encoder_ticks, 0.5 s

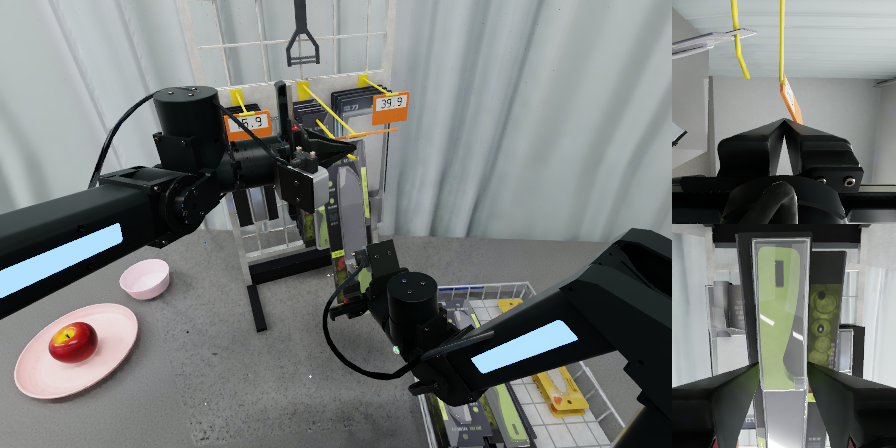R joints 33 95 28 54 16 3, 379 -62 265, 93 29 -22, -30 96 0, 41. L joints -22 87 72 12 50 91, 358 -32 517, 31 -95 -2, 2 -1 100, 0. Camera -57 3 709, 80 -4 -60, -6 -100 -1
2426,3129,2365,2659,2229,2084,41,1797,3040,2872,2190,2618,3083,0

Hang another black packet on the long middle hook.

2372,3402,2638,2741,2176,2057,0,1797,3040,2872,2190,2618,3083,0
